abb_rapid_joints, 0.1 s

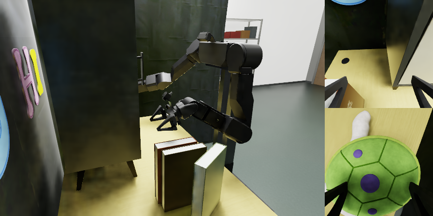R joints -36 38 10 -34 -22 44 45, 505 -502 93, 38 11 -92, 33 -94 2, 99. L joints 3 -6 1 119 6 1 -54, 444 224 309, 93 -2 -38, -2 -100 0, 99. Camera 676 933 651, -32 -88 -34, -94 35 0
T_ROB_R: MoveAbsJ [-35.8,38.2,10.2,-34.2,-22.1,43.9,44.9], vmax, fine, tool0;
T_ROB_R: g_MoveTo 98.9;
T_ROB_L: MoveAbsJ [2.6,-6.1,1.2,119.4,6.3,0.9,-54.2], vmax, fine, tool0;
T_ROB_L: g_MoveTo 99.0;

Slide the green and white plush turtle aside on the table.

T_ROB_R: MoveAbsJ [-33.6,36.4,9.8,-36.1,-23.0,41.5,46.3], vmax, fine, tool0;
